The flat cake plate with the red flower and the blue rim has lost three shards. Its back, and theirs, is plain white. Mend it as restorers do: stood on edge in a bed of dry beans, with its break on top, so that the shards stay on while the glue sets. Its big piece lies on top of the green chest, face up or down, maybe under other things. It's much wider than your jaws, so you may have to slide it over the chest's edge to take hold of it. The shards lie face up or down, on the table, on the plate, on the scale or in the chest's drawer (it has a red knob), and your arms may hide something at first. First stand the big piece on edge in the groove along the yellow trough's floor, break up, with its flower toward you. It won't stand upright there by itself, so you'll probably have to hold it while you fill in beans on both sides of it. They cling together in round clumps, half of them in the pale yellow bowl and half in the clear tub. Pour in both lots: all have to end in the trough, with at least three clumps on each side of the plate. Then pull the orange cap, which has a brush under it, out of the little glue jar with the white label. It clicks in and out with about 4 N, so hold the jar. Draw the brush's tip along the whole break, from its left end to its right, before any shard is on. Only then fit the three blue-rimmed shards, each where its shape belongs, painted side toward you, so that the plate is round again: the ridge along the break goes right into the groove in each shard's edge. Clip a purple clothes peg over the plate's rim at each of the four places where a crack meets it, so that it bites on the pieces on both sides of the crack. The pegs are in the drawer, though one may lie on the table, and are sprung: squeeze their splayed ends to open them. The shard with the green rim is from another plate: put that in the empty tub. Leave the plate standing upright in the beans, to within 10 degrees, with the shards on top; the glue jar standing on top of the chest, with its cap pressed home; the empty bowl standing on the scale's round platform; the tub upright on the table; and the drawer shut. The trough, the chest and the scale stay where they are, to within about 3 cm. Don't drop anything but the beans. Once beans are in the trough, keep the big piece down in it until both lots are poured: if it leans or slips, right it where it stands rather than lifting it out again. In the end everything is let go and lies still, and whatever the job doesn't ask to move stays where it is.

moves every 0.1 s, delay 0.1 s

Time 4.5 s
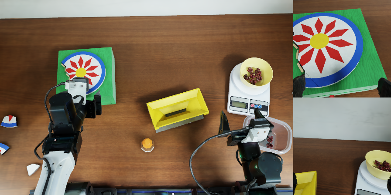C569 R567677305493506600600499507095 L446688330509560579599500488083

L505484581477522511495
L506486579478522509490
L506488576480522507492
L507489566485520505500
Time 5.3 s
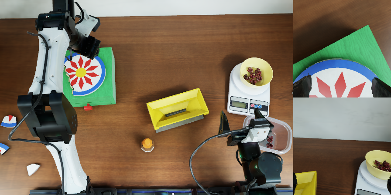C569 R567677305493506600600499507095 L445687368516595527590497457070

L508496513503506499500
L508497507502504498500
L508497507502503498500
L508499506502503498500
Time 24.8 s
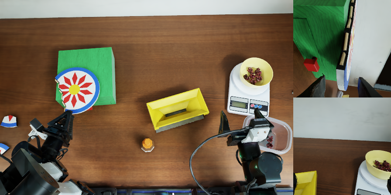C569 R567677305493506600600499507095 L429700312532514594504401514039

L498503512
L495504512498496499500
L493503510498496500500
L493503510498496500500
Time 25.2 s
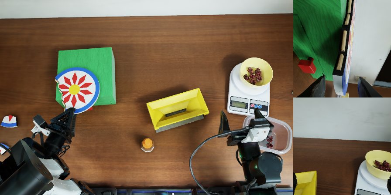C569 R567677305493506600600499507095 L431700314534514593504401513039

L493503511499496501500
L493503510499496501500
L492503508499495500500
L492501506499495500500
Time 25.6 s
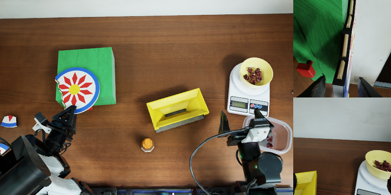C569 R567677305493506600600499507095 L432700316534514593504401513039

L492502504498496500500
L492502504499496500500
L492500504500497501500
L493500503500497501500
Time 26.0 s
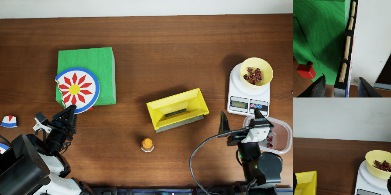C569 R567677305493506600600499507095 L432701317533514593503401514039

L494501502499497501500
L496502501
L497500501
L498499501
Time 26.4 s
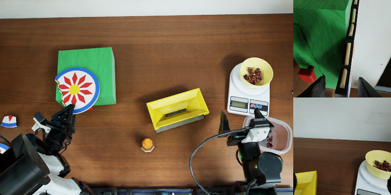C569 R567677305493506600600499507095 L430701317531515594503401515038

hold
hold
hold
R501501499498501498500 L500499500500500500482
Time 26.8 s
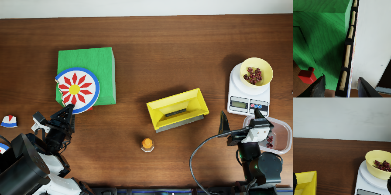C569 R567677305493506600600499507095 L430701318531515594503401515038

R503503498496501496500 L500499500500500500482
R506504494490502489500 L500498500501500501492
R509501491487503484500
R514500488482503475490
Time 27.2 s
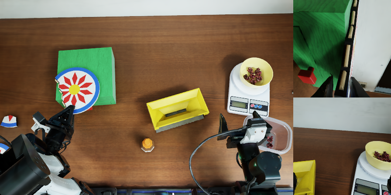C569 R567681303494518598600495507095 L430701318531515594503401515021

R519504487476503469490
R522507485471500465490 L500498500500500500495
R523507485469496463494 L500496500500500500495
R524507485468491463491 L500494500500500500492
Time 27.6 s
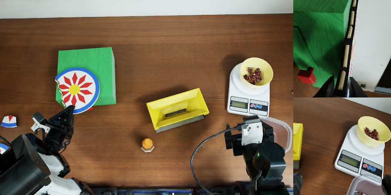C569 R572686298505549587595470512082 L430701318530515594503401515017

R525508485466488463493 L500493500500500500494
R525509485464485465491 L500492500501501500486
R525509485463482467494 L500493500500501500487
R525509485462479471491 L501499499498500498489
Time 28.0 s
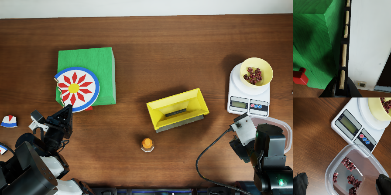C569 R578692291517579559577452541070 L430696318531513594506401511010

R526509485460477474494 L502503497496500497491
R524508487462476479489 L501505497497499497491
R522507489465476482491 L501505497497499498491
R518504491471478487500 L502498498497499498491
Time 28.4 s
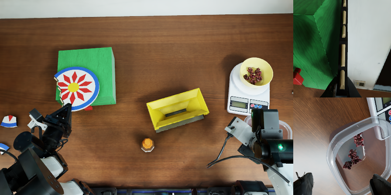C569 R584698285528593524554464576057 L430695318531513594506401512009

R516502493476481490500 L502490498497499498491
R513500496483486493500 L510480498499503504491
R510498498488490495500 L518471500501508510491
R507497500493494497500 L536471501505517522491
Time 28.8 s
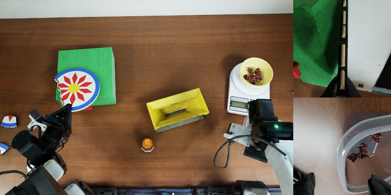C569 R587701283534594504536483592054 L432693317531518593503402518009

R505496501496496498500 L549471502510524531491
R504496502498498498500 L555473502514529538491
R504496502 L555475502516530540491
R503496502 L554474503519532540491
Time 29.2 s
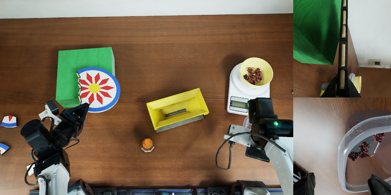C569 R588701283535594502532486594054 L449688315549528583531406513009

R503496502 L554474504521533540491
R503497501 L554475504523534539491
R502499500 L555475504524536537491
L555477504525537535491
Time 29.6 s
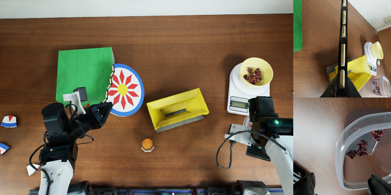C569 R589700283536593502532486594054 L470683314566539564563424482009

L555479505526539534491
L555480504528541532491
L556479504529543530491
L556480504530544527491
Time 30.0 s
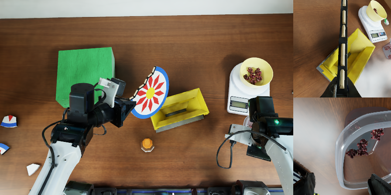C569 R589700283537593501532486594054 L489678313574553542566454441009

L557480504530546524491
L546492504527539518491
L536502503523532513491
L520518502515520508491
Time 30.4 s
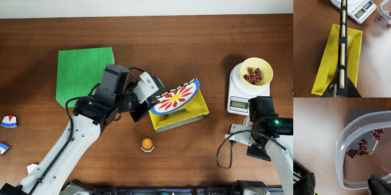C569 R589700283537593501532486594054 L506676313573564523540486409009

L512527502509512503491
L506524501505507500491
L502527494499505501491
L502520493497503500491
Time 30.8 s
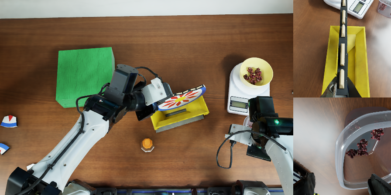C569 R589700283537593501532486594054 L509682315572565522529500404009

L503511495498503499491
L503506495498503499491
L504505495497503498491
L504505495497502498491
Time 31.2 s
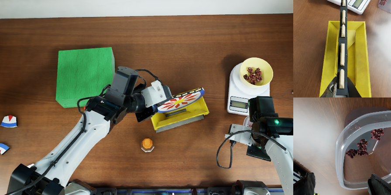C569 R589700283537593501532486594054 L509685315572566522529500404009

L504505495497502498491
L503504495497502498491
L503503495497502498491
L503501496
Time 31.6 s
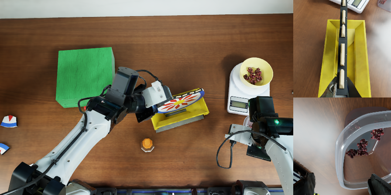C569 R589700283537593501532486594054 L509686314572566520528499404009

L502500497
L501499498
hold
hold
